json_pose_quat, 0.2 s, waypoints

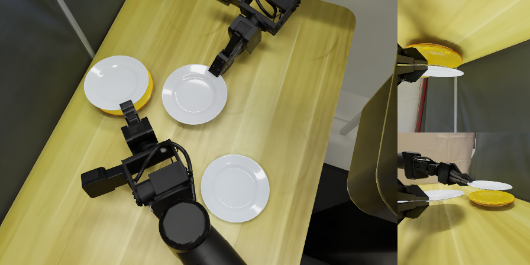R 281 -173 61, 35 87 -34, -12 -31 -94, 2. L 428 -15 64, 68 -66 -32, 23 -22 95, 2. Camera 186 212 691, 12 -34 -93, -94 -34 0
{"right": {"position": [0.281, -0.173, 0.061], "rotation": [0.565, -0.803, 0.155, -0.110], "gripper": 0.002}, "left": {"position": [0.428, -0.015, 0.064], "rotation": [0.538, 0.748, 0.316, 0.226], "gripper": 0.002}}

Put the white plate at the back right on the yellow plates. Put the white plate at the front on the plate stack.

{"right": {"gripper": 0.000}, "left": {"position": [0.430, -0.023, 0.067], "rotation": [0.539, 0.751, 0.311, 0.222], "gripper": 0.000}}
